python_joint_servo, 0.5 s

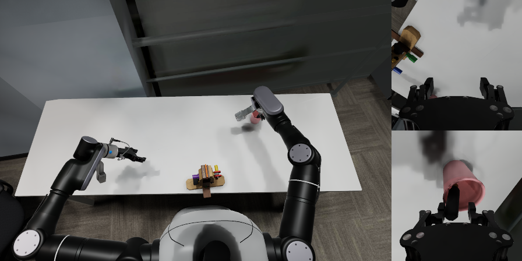R joints 96 21 -127 -41 16 6 60, 640 -327 113, 26 -23 -94, 94 26 20, 32. L joints -125 78 129 -98 113 -53 53, 401 296 205, 15 -55 -82, 68 66 -32, 65. Camera 59 29 1159, 43 0 -90, -5 -100 -2
right.servo_j([1.684, 0.371, -2.221, -0.716, 0.281, 0.096, 1.051])
right.gripper.move(0.032)
left.servo_j([-2.188, 1.361, 2.255, -1.711, 1.975, -0.920, 0.925])
left.gripper.move(0.065)

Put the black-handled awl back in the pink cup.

right.servo_j([1.778, 0.418, -2.222, -0.835, 0.280, 0.140, 1.095])
right.gripper.move(0.033)
left.gripper.move(0.066)
